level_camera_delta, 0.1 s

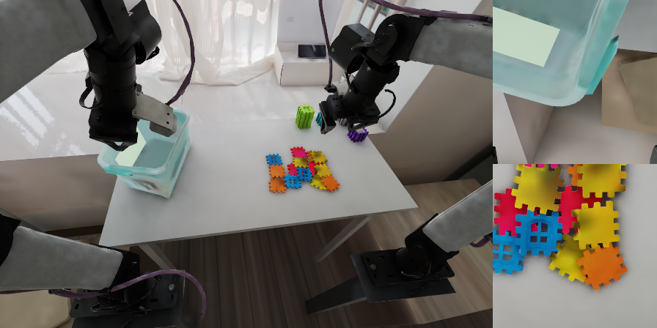R 253 358 417, 1 98 19, 99 -4 12, 68. L -233 303 316, -35 92 16, 13 21 -97, 61. Camera 560, 4 78 63, 100 -5 0

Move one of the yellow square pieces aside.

R506534504490495502499 L500500500500500500501
